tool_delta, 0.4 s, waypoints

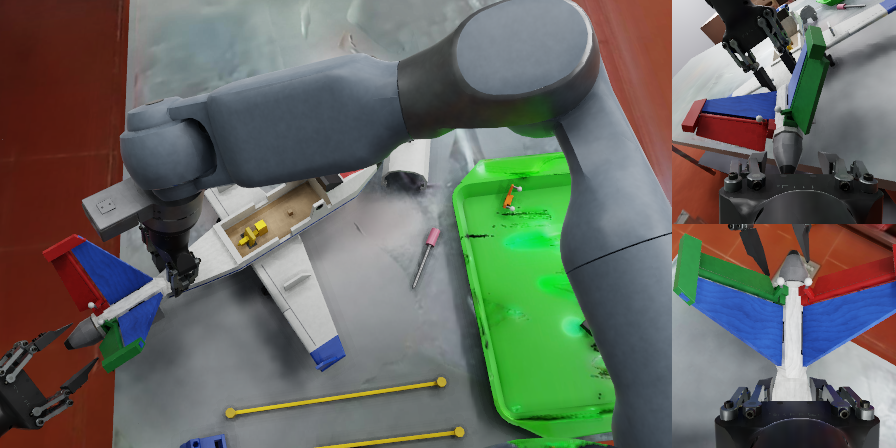R -232 825 280, -21 96 -16, -59 0 81, 39. L -343 823 189, 45 49 75, 48 57 -67, 57. Camera 900, 0 91 41, 100 0 0

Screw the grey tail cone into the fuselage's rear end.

R500500500500500500488 L492491498468515453501
